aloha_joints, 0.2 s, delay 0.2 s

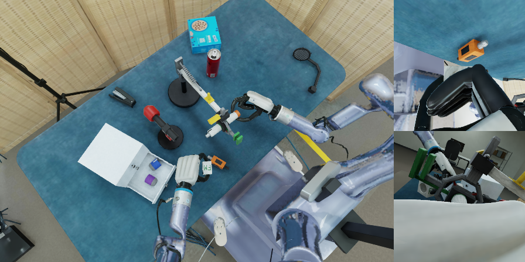R joints 25 -106 14 -89 96 -70 -174, 375 -38 163, 8 100 -5, 93 -5 37, 25, tips -22 95 112, -42 114 138, -31 76 72, -48 78 65, -63 79 55. L joints -43 -72 10 -86 103 59 -30, 301 160 92, -44 -66 -61, 81 -59 6, 45, tips 12 90 121, 31 125 141, 29 79 84, 44 75 72, 59 76 62. Camera 242 261 920, 22 -19 -96, -65 -76 0
[-0.743, -1.262, 0.168, -1.502, 1.794, 1.028, -0.531, 0.43, 0.012, 0.090, 0.121, 0.031, 0.125, 0.141, 0.029, 0.079, 0.084, 0.044, 0.075, 0.072, 0.059, 0.076, 0.062, 0.443, -1.847, 0.251, -1.557, 1.675, -1.227, -3.031, 0.24, -0.022, 0.095, 0.112, -0.042, 0.114, 0.138, -0.031, 0.076, 0.072, -0.048, 0.078, 0.065, -0.063, 0.079, 0.055]

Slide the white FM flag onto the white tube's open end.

[-0.645, -1.272, -0.098, -1.896, 1.128, 1.028, 0.054, 0.00, 0.012, 0.090, 0.121, 0.031, 0.125, 0.141, 0.028, 0.079, 0.084, 0.044, 0.075, 0.072, 0.059, 0.076, 0.062, 0.443, -1.847, 0.251, -1.557, 1.675, -1.227, -3.031, 0.00, -0.023, 0.094, 0.112, -0.042, 0.114, 0.138, -0.030, 0.076, 0.072, -0.048, 0.078, 0.065, -0.063, 0.079, 0.055]
